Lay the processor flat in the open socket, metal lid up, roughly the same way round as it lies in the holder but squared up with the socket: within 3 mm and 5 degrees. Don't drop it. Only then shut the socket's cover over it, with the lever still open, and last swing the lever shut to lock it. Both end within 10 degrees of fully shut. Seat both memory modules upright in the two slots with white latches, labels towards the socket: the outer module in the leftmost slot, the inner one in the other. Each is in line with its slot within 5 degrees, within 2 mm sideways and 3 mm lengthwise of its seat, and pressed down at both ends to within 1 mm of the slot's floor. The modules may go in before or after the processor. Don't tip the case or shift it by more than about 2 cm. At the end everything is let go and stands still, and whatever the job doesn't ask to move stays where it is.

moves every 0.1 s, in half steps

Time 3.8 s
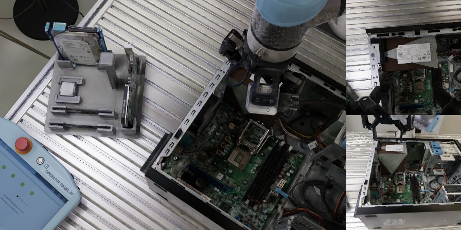C572 R537679323504600502578498438088

R500496500500500500460
R500492500500500500460
R500492500500500500460
R500494500500500500460
R500498500500500500469
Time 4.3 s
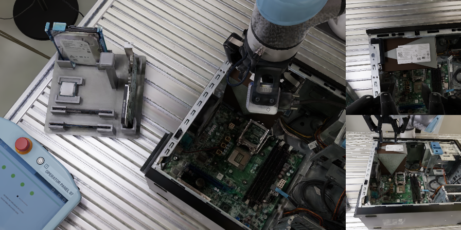C572 R537679323505600502578498438047

R500498500500500500476
R499498498500500500487
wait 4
R498498501
R494498499500496500500
R486496498500490500500
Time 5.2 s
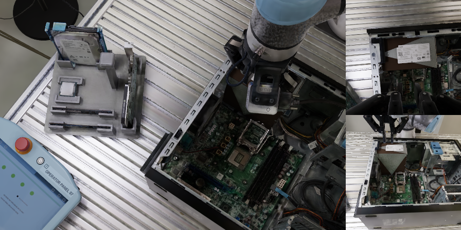C572 R537678322505600502579498439023

R476494495498484501500
R468490494498480501500
R462490493497474500500
R456488491499470498500
R450488490499466498500
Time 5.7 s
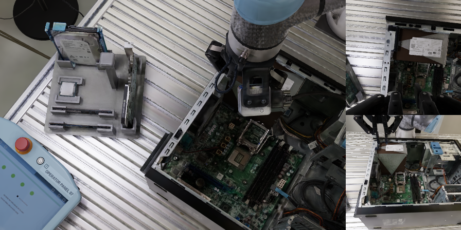C572 R529676321505600502589497455023

R443486491499462498500
R438488492497458500500
R434488492497454500500
R430490491497452500500
R424490490497450500500
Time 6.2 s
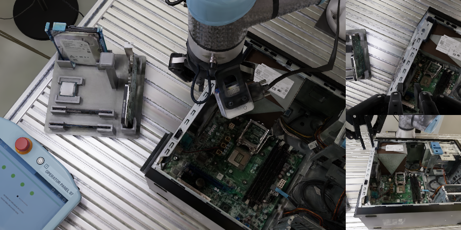C572 R515673319504600502599496488023

R423492491496448498500
R420494491496446498500
R417496493498446497500
R415498494497444500500
R415502497497444500500
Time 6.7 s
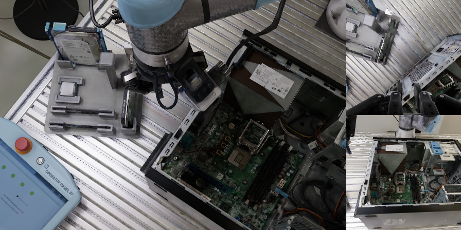C572 R496672317505600501595495530023

R418504497497442500500
R415506497497442500500
R417508500496442498500
R418510502496444498500
R421512502496446498500
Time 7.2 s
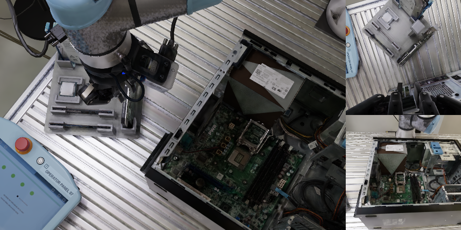C572 R478673316505600501573496568023

R424514503497448500500
R425516504497448500500
R431518505497450500500
R433518508497452500500
R440520508497456500500
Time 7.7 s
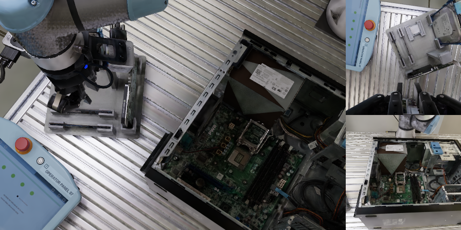C572 R462677317505600501541497591023

R443518508497460500500
R449518506497464500500
R455516507497468500500
R462516506497470500500
R468514507499474498500
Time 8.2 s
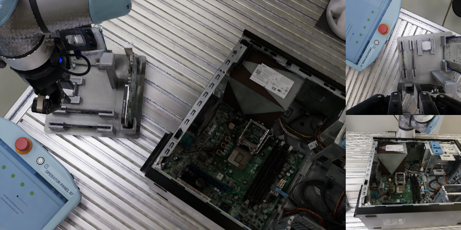C572 R451680318505600500515499599023

R473512508499480498500
R479508506500486500500
R488506504498492501500
R494502502
hold
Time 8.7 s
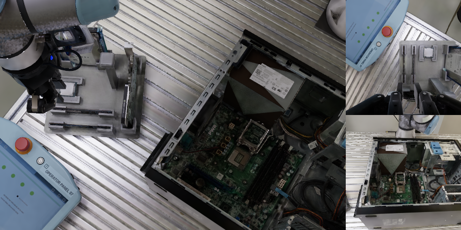C572 R448682319505600500507500600023

hold
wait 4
R498522497
R492574493
R492638489
R498680487
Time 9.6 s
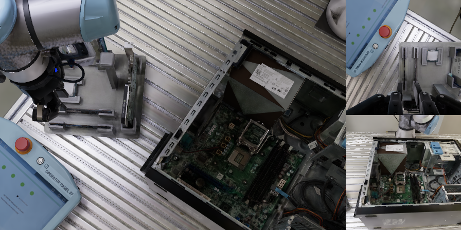C572 R447697318505600500507500600023

R509674488
R511626492
R509562496
R502518496
R502504499
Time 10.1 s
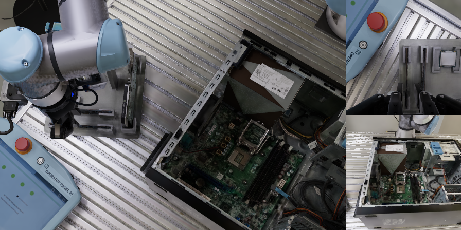C572 R448717317505600500507500600023

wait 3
R499528498
R500576500
R503596500
R504564499
R502520499
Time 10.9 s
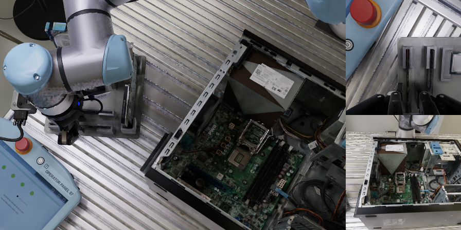C572 R448729317505600500507500600023

hold
hold
hold
R500500500502500499478
R500500500500500500478
R500500500500500500479
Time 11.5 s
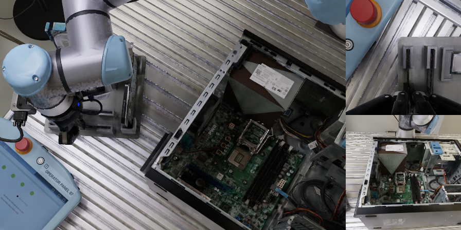C572 R448729317505600500507500600004

R500500500500500500495
hold
hold
hold
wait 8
R500486500
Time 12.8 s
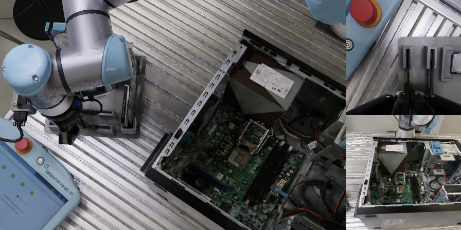C572 R448729317506600500507500600003

R500460500
R500448500
R497458500
R498484501
R498494501
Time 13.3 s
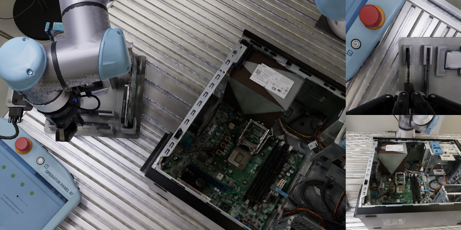C572 R448723317506600500507499600003

R500494500
R500494500
R500496500
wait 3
R494476499
R489416498
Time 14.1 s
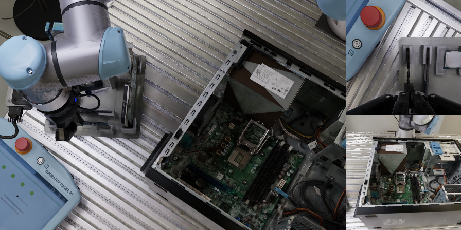C572 R448722317506600500507500600003

R486340498
R494292499
R506296501
R511352504
R507426502
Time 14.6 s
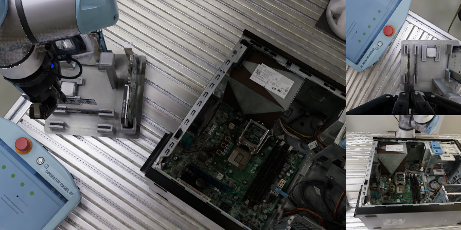C572 R448683317506600500507500600003

R501480502
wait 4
R500500500
R505500496500504500498
R511498492500508500498
R519496485500514500498
R527492479501516502498
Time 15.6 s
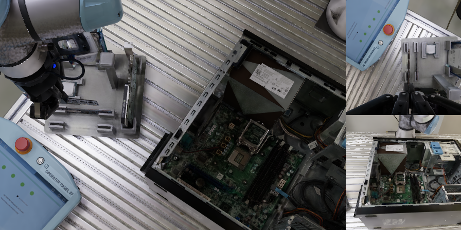C572 R450681315506600500512499599003

R533492475501520502498
R541492468501524502498
R546490468500530500498
R553490464500532500498
R558488464501534502498
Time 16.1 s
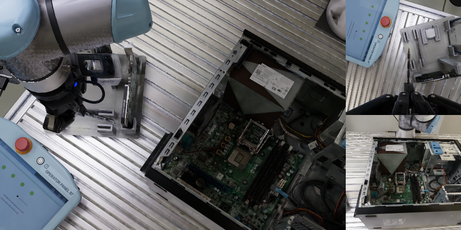C572 R460679309505600500533499594003

R563490460501536502498
R567488459500540503498
R573490460498544501498
R578490461498544501498
R581492461500546500498
